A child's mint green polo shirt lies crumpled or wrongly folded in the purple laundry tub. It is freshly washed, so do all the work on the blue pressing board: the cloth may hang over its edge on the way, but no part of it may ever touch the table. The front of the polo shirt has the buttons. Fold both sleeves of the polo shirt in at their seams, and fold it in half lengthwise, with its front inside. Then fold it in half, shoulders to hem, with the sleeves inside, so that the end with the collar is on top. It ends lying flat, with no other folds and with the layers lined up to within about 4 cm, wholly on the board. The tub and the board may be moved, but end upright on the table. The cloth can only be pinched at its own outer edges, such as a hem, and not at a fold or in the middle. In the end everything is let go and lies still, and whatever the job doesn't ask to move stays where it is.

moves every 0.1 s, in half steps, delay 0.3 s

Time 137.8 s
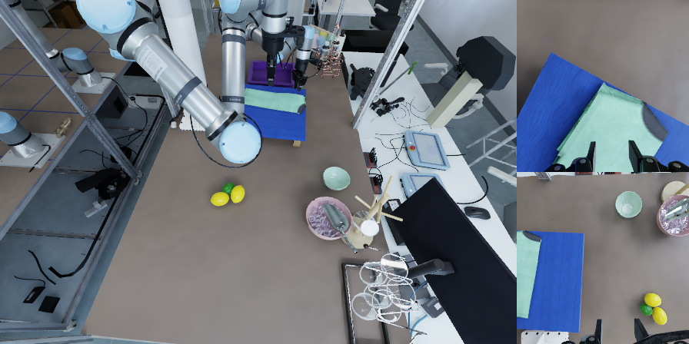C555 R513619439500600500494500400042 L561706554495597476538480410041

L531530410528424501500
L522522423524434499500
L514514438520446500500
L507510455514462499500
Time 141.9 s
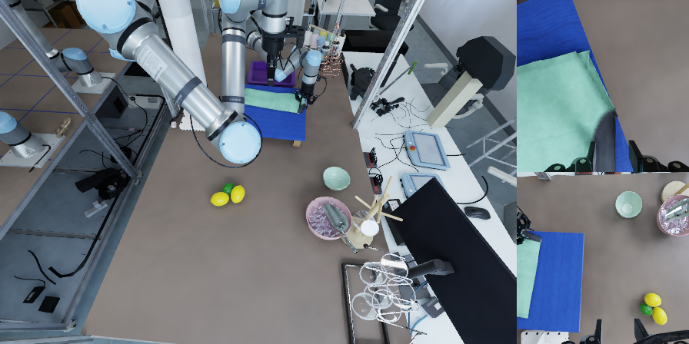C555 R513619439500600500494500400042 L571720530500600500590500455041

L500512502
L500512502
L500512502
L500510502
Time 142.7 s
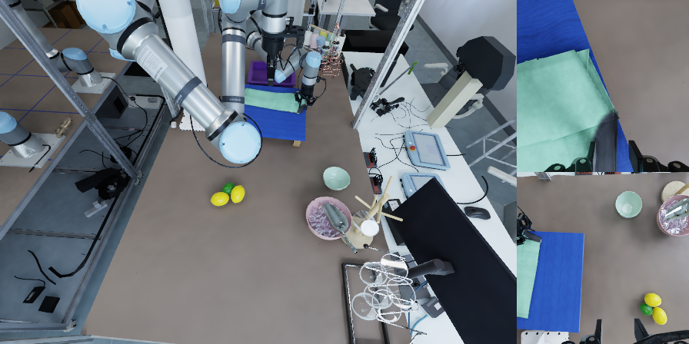C555 R513619439500600500494500400042 L571723530500600500590500455041

L498496500
L500494500
L500492500
L502494500
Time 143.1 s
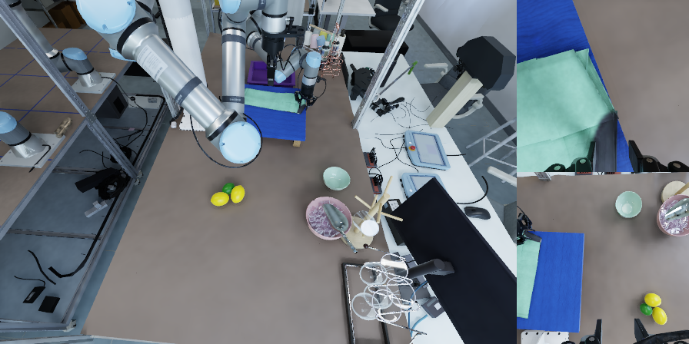C555 R513619439500600500494500400042 L571723530500600500590500456041

L502494500
L502496500500500500460
L502496500500500500460
L502496500500500500460
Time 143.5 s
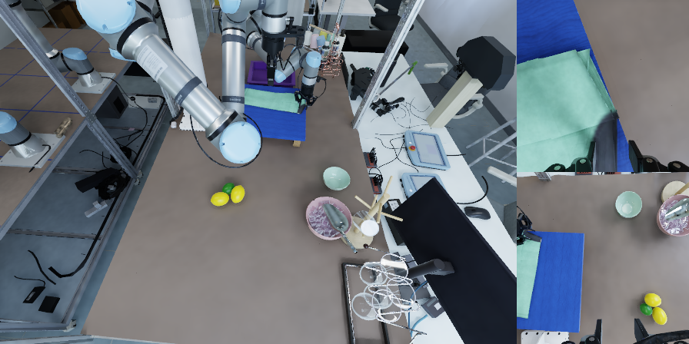C555 R513619439500600500494500400042 L570722530500600500590500456041

L502496500
L502496500500500500472
L502498500500500500487
L502498500500500500488
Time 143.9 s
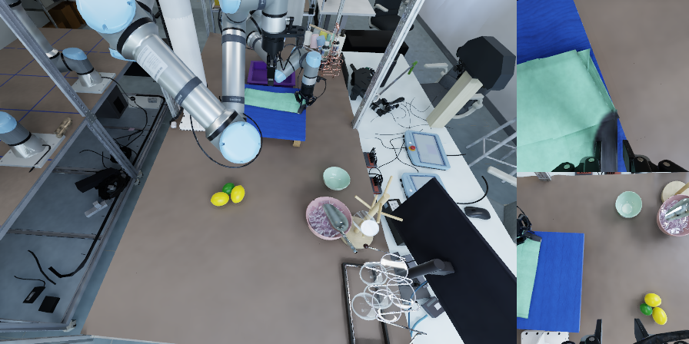C555 R513619439500600500494500400042 L570722530500600501590500455020

L500500500500500500488
hold
hold
hold
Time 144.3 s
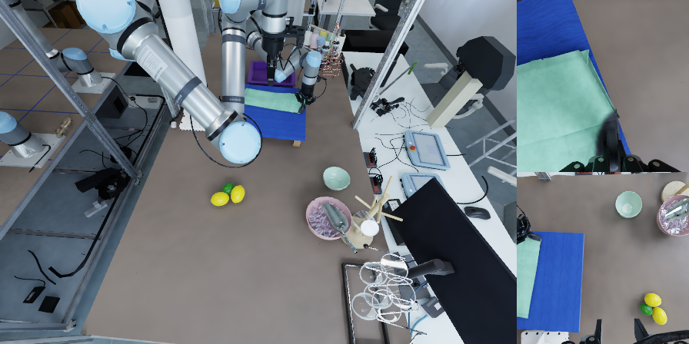C555 R513619439500600500494500400042 L571721530500600501590500455012

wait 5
L492454503506500497490
L486406503511498493490
L471362507515496488490
L459334512516494484490
L465364512513494487490
L446364518510492481490
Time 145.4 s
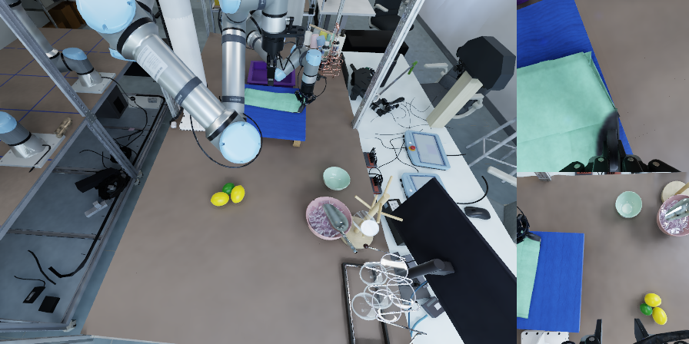C555 R513619439500600500494500400042 L570717529501600502590500456012

L430366522507492473490
L404366524504490465490
L380366529502488460490
L402398525501490468490
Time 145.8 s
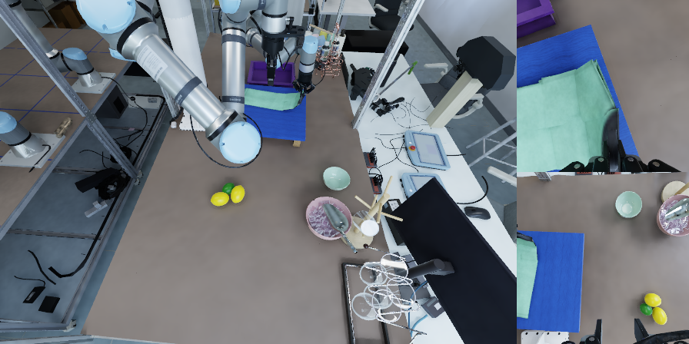C555 R513619439500600500494500400042 L566702530506600508591498458012

L420424521499492474490
L437448517498494482490
L449464513499496486490
L453472511499496488490
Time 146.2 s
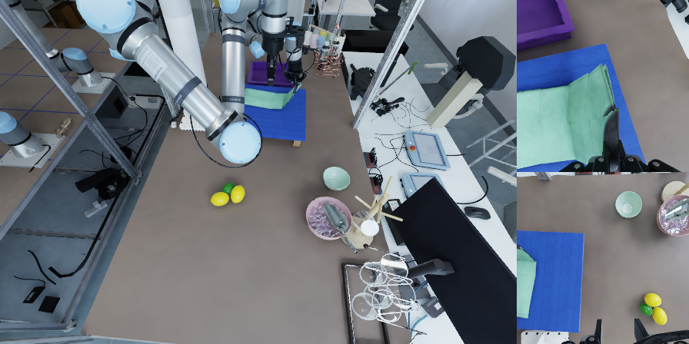C555 R513619439500600500494500400042 L553685533521597510591484462012

L455476511499496488490
L457476511499496488490
L457478511499496488490
L457478511499496488490
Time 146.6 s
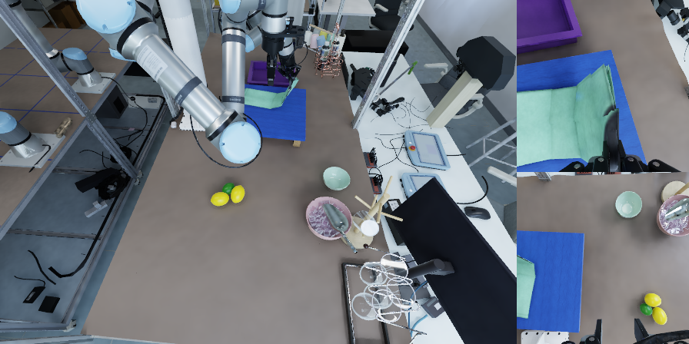C555 R513619439500600500494500400042 L546679535527596510591478464012

L467482508499498490490
L465486508499498492490
L465488508497498492490
L459488508497496490490
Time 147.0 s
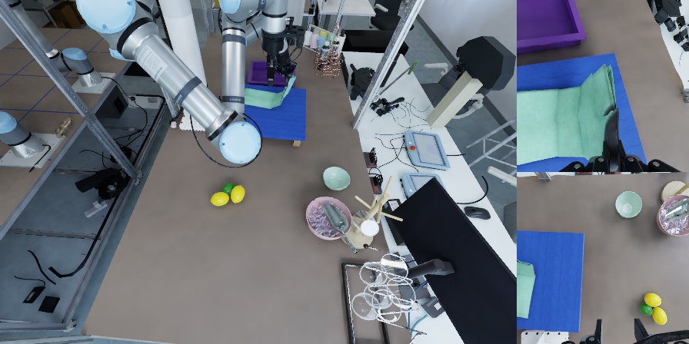C555 R513619439500600500494500400042 L541677536532594510590473465012

L457488509497496490490
L455488509497496490490
L453488511497496490490
L453488511497496488490
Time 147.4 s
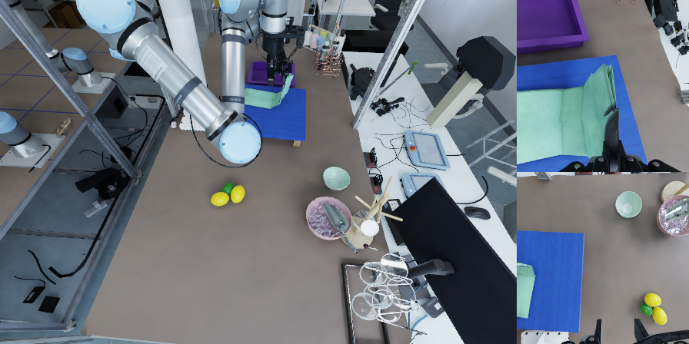C555 R513619439500600500494500400042 L537675537535593510589470467012

L453490511497496488490
L465492508497496492490
L463494508497496492490
L463498508497496492490
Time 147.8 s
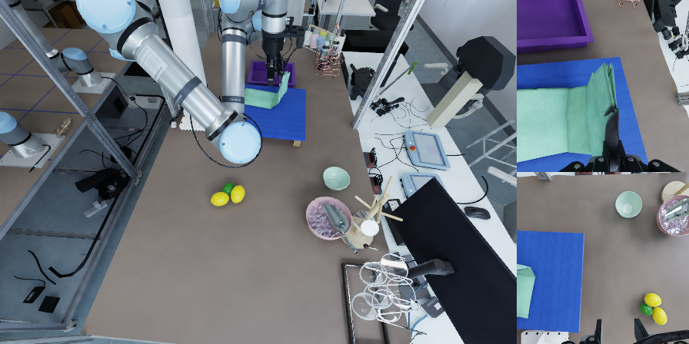C555 R513619439500600500494500400042 L532674538539592509589466469012

L459498508497496492490
L455500511497496492490
L453500511497496492490
L453500511497494492490
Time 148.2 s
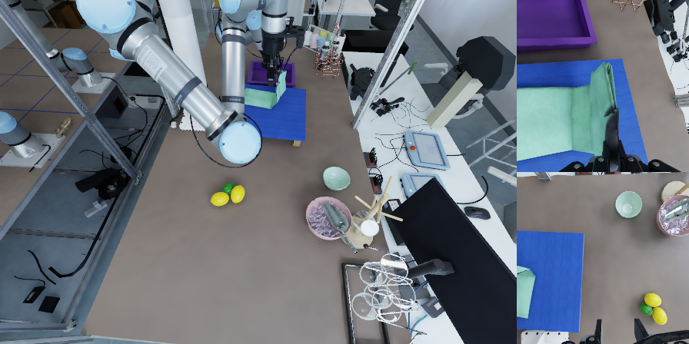C555 R513619439500600500494500400042 L527673539542590509588462471012

L453500511497494490490
L451500511497494490490
L463500508497496492490
L463504508497496494490
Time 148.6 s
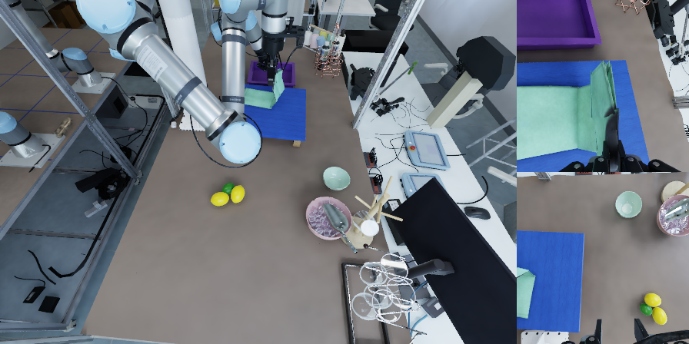C555 R513619439500600500494500400042 L522673541545589509587459473012

L463508508497498494490
L461512508497498494490
L457514511497498494490
L457514511495496494490
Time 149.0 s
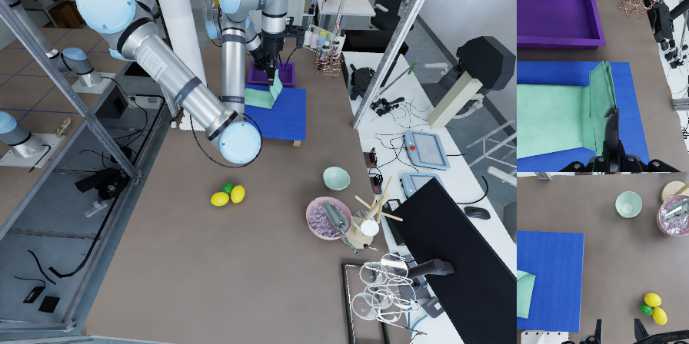C555 R513619439500600500494500400042 L516673542548588509586456475012

L455514511495496494490
L455514511495496494490
L455514511497496494490
L457518511497498494490
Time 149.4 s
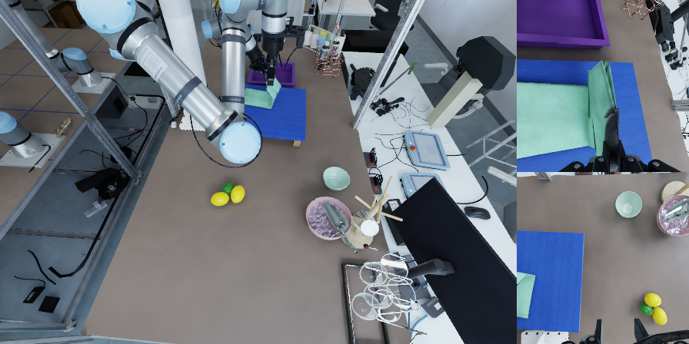C555 R513619439500600500494500400042 L512675543549587508585454476012

L459522508
L461526508
L463530508500502496490
L463532508
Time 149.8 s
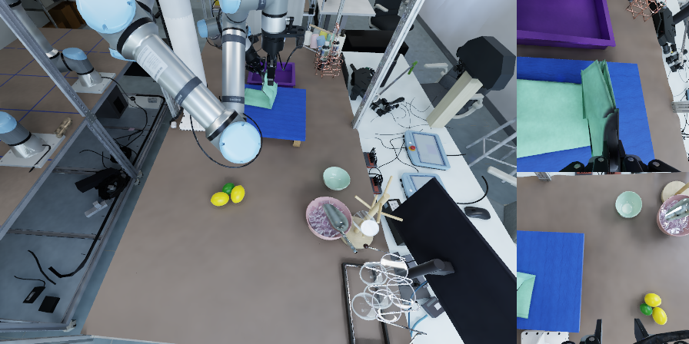C555 R513619439500600500494500400042 L506677544551586508585451478012

L463532508
L463532508500502496490
L463532508
L472524505
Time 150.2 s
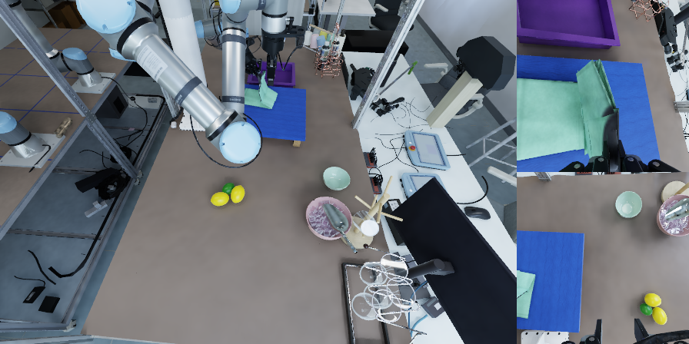C555 R513619439500600500494500400042 L502681545552585507584450478012

L472524505
L474526505
L472530505
L471534507498502498490
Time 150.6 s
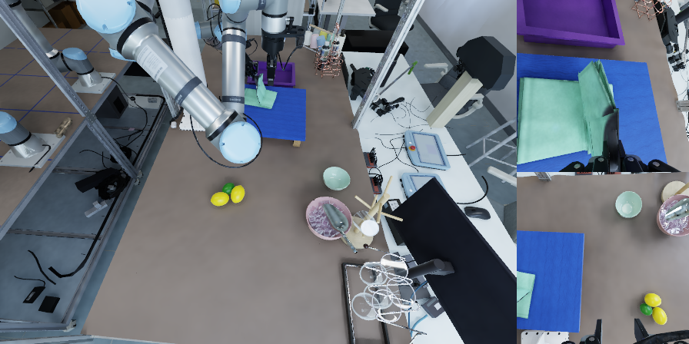C555 R513619439500600500494500400042 L497684546554584507583449478012

L471536507
L469538507
L468538505
L470536505
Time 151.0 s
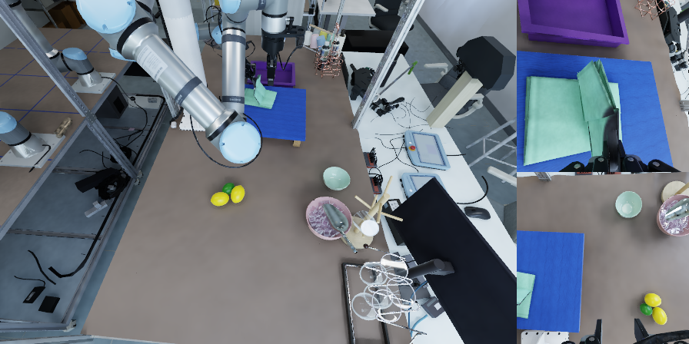C555 R513619439500600500494500400042 L494688547554584507583449478012

L476528505
L478528504
L480528504
L482528504
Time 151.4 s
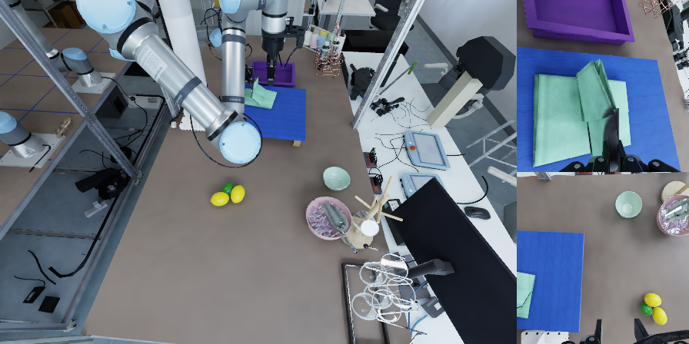C555 R513619439500600500494500400042 L491692548554584506582448477012

L482528504
L484526504
L484524504
L486522503
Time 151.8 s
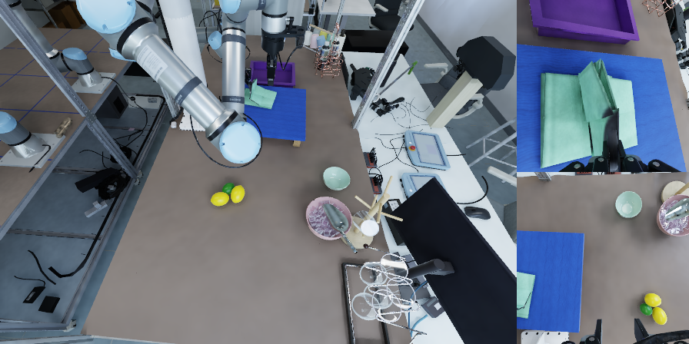C555 R513619439500600500494500400042 L488696548554584506582448477012

L488522501
L488520501
L490518501
L490516501
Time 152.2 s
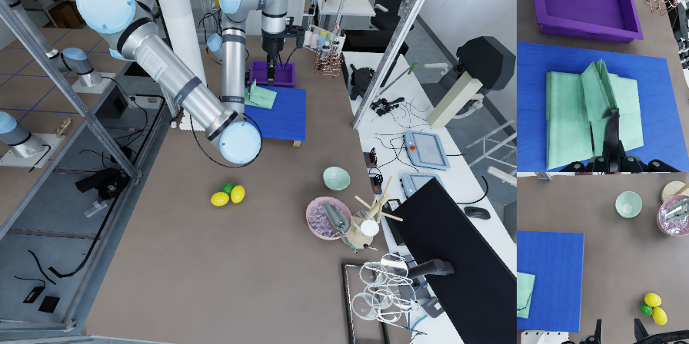C555 R513619439500600500494500400042 L486698549554584506582448477012

L492514501
L492512501
L494512501
L494510501
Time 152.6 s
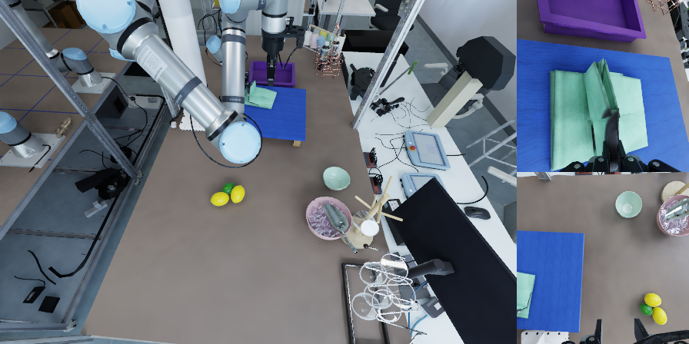C555 R513619439500600500494500400042 L485701549554584506582448477012

L494510501
L496508500
L496508500
L496508500
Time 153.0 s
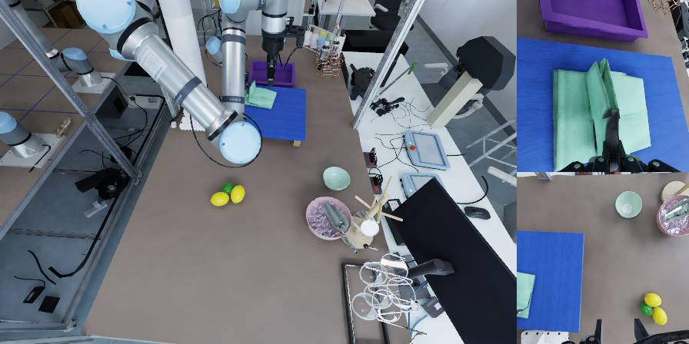C555 R513619439500600500494500400042 L484702549554584506582448477012

L496508500
L496508500
L496508500
L496508500
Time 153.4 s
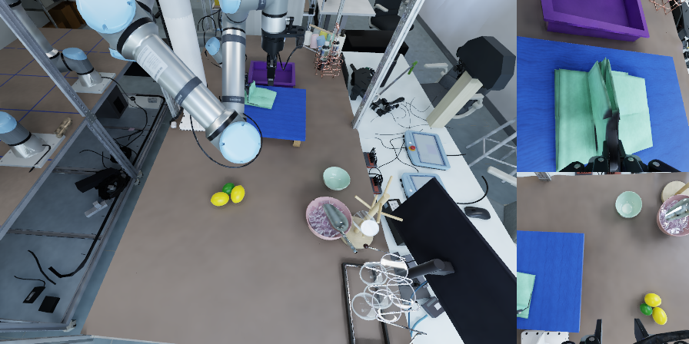C555 R513619439500600500494500400042 L484703549554584506582448477012

L496508500
L494508501
L496506500
L498504500
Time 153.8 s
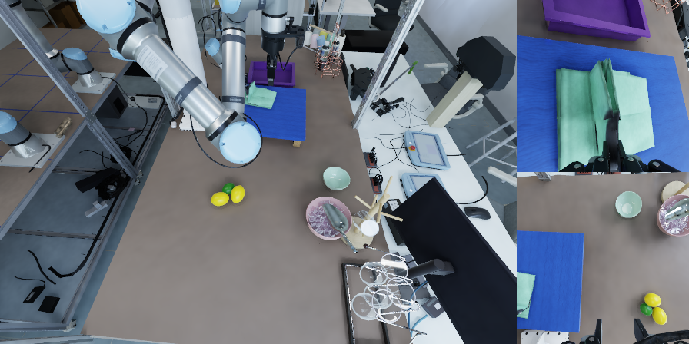C555 R513619439500600500494500400042 L483704549554584506582448477012

hold
hold
hold
L492500503500500502538
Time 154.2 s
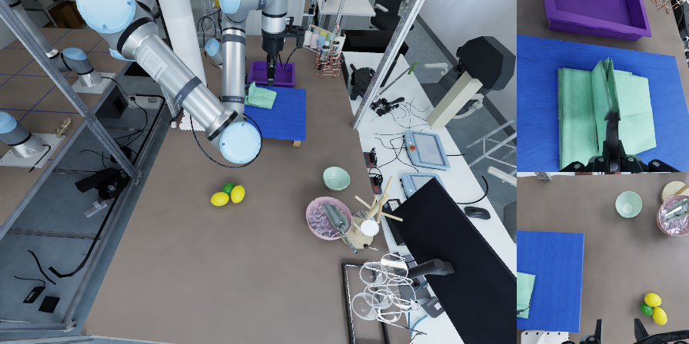C555 R513619439500600500494500400042 L483704550554584506582448477012

L484500504501500506538
L482498504499500510538
L480496504499500512538
L483468506497500525527
L483440508496500535512
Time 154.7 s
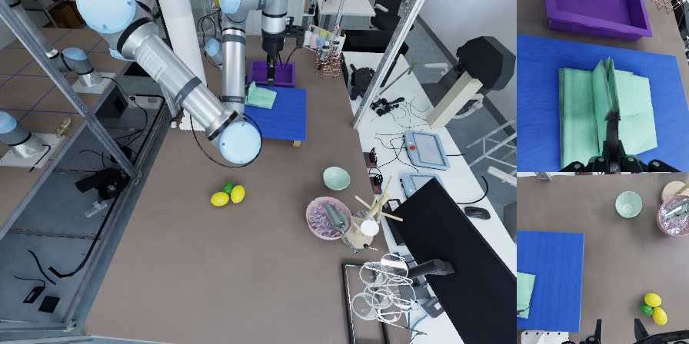C555 R513619439500600500494500400042 L482705550554584506582448477012

L495412531494500541500
L504390552495500545500
L516380575495500547500
L522374590495500547500
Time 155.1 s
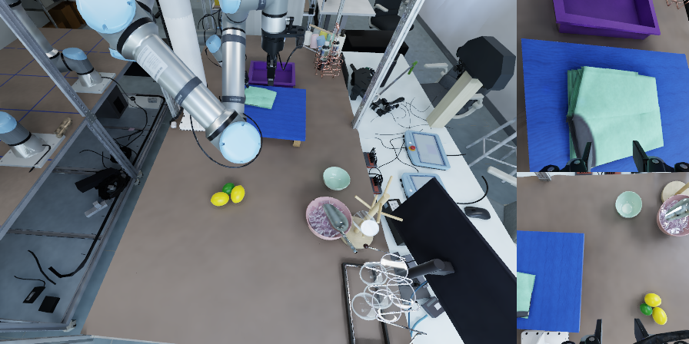C555 R513619439500600500494500400042 L480702551546589505587456478050

L527372598493500549500
L527372602493500549500
L527372604493500549500
L527372606493500547500
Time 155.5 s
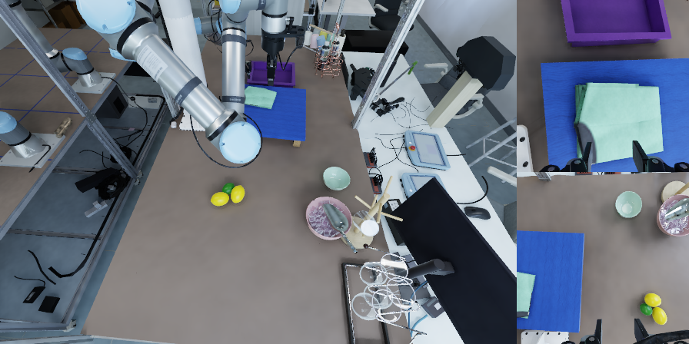C555 R513619439500600500494500400042 L481689558528596504594473479050

L521400580494500537500
L514430553495500525500
L507456529498500514500
L503476514499500506500
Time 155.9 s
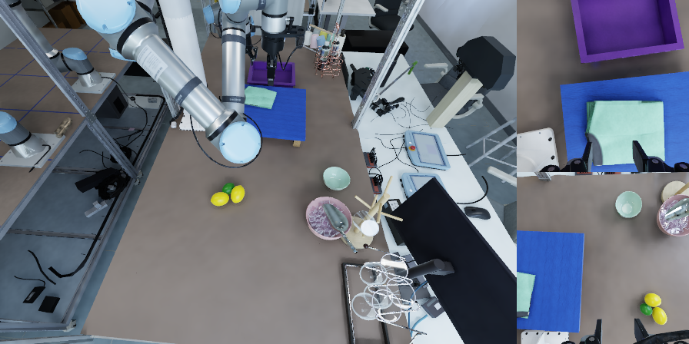C555 R513619439500600500494500400042 L485674571509600502598492479050

L501486506
L500492502
L500496500
hold
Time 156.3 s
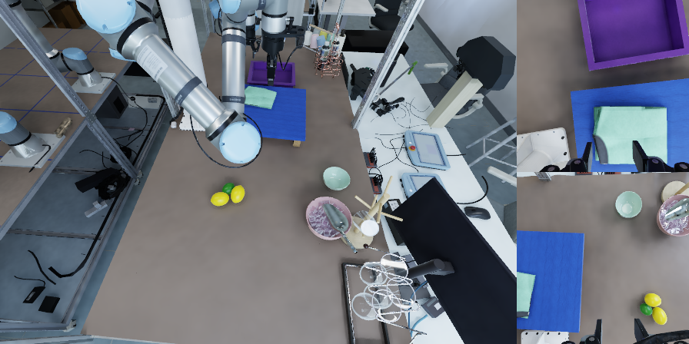C555 R513619439500600500494500400042 L486668576501600501598500480050

hold
hold
hold
hold
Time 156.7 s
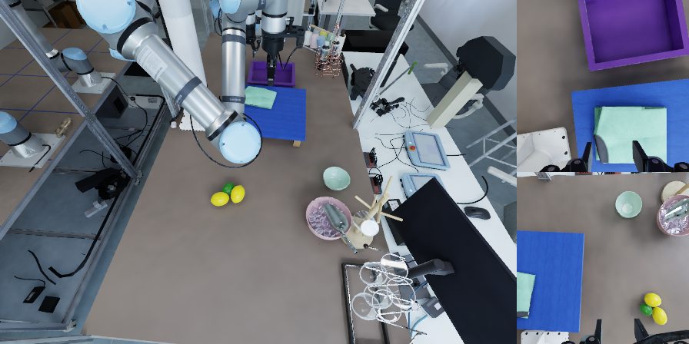C555 R513619439500600500494500400042 L486667576500600501598500479050

hold
hold
hold
hold
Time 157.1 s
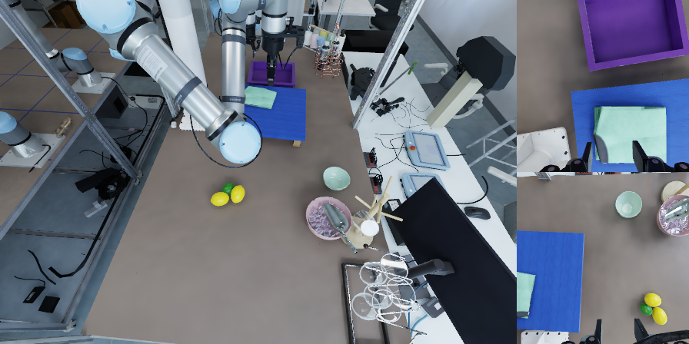C555 R513619439500600500494500400042 L486667576500600501598500479050

hold
hold
hold
hold
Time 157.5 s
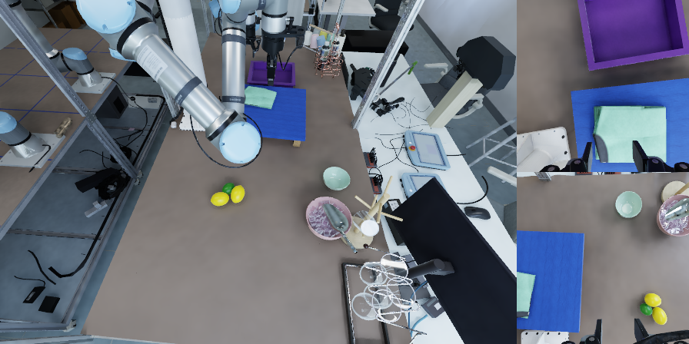C555 R513619439500600500494500400042 L486667576501600500598500479050

hold
hold
hold
hold
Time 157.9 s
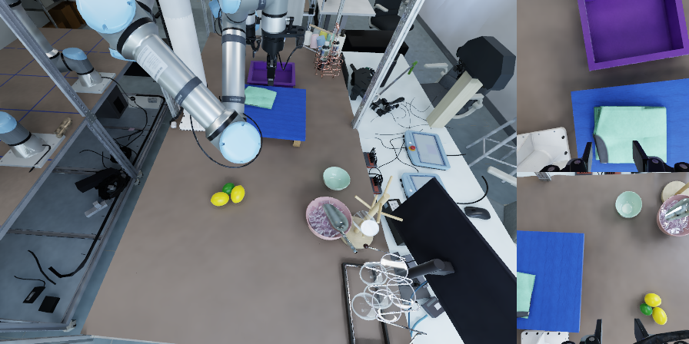C555 R513619439500600500494500400042 L486667576500600501598500479050

done
